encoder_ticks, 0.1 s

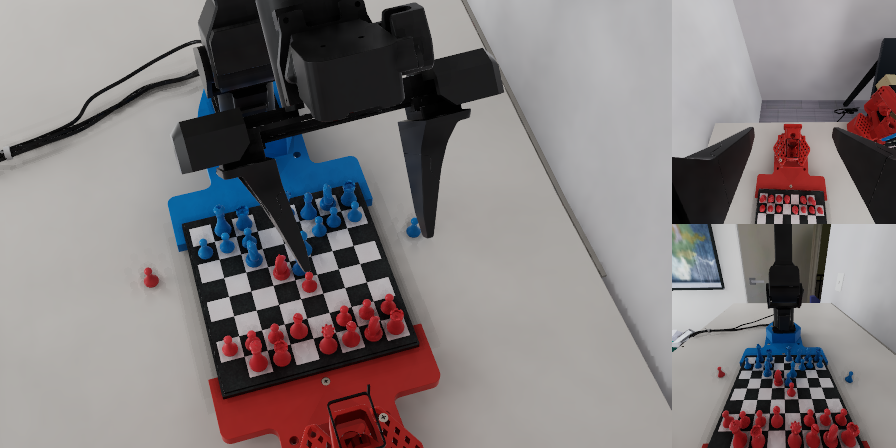R joints 1 69 74 -46 0 0, 346 2 322, 76 0 -65, 0 -100 0, 72. Camera 617 -102 766, -53 17 -83, 31 95 0
2054,2837,2890,1529,2051,2052,72

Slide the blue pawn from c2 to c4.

2075,2817,2869,1458,2079,2111,27
